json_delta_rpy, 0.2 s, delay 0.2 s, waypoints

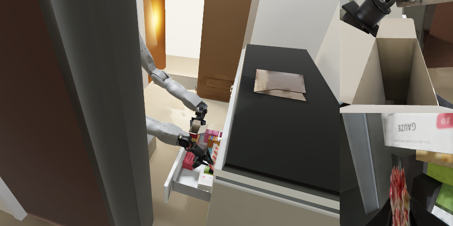R 739 -278 136, 77 -3 -64, -64 3 -77, 18. L 596 -65 177, -4 -96 -26, -100 4 0, 62. Base. Camera 773 -1129 1055, -26 78 -56, 95 32 0

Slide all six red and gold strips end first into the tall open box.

{"right": {"position": {"x": 1.0, "y": -1.6, "z": 3.8}, "rotation": {"roll": -0.2, "pitch": -0.3, "yaw": -0.4}, "grip": 0.15}, "left": {"position": {"x": -0.7, "y": -0.9, "z": -0.7}, "rotation": {"roll": -0.4, "pitch": 0.4, "yaw": 0.0}, "grip": 0.68}, "base": {"forward": 0.0, "left": -0.5, "turn_left": 0.0}}
